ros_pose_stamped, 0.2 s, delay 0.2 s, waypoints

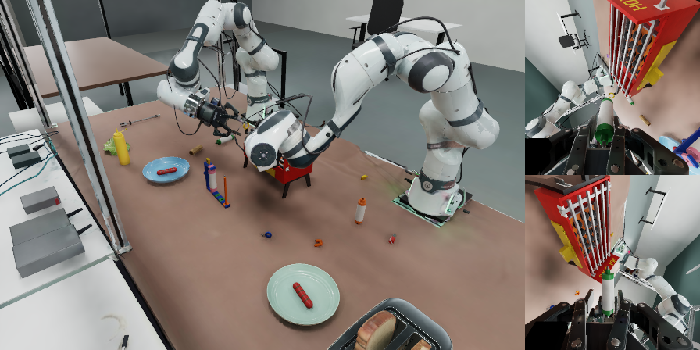R 454 -50 257, -53 78 -33, -51 2 86, 41. L 452 25 254, -53 -80 -30, 48 1 -88, 28. Camera 1126 908 806, -53 -65 -55, -78 63 0
right_pose: {position: {x: 0.4537, y: -0.0499, z: 0.2574}, orientation: {x: 0.397, y: -0.713, z: -0.576, w: 0.049}}
right_gripper: {position: 0.0413}
left_pose: {position: {x: 0.4517, y: 0.0251, z: 0.2542}, orientation: {x: -0.381, y: -0.710, z: 0.589, w: 0.054}}
left_gripper: {position: 0.0279}

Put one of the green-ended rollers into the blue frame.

right_pose: {position: {x: 0.4462, y: -0.0692, z: 0.2610}, orientation: {x: 0.452, y: -0.703, z: -0.549, w: 0.023}}
right_gripper: {position: 0.0430}
left_pose: {position: {x: 0.4620, y: 0.0217, z: 0.2378}, orientation: {x: -0.426, y: -0.722, z: 0.542, w: 0.046}}
left_gripper: {position: 0.0001}
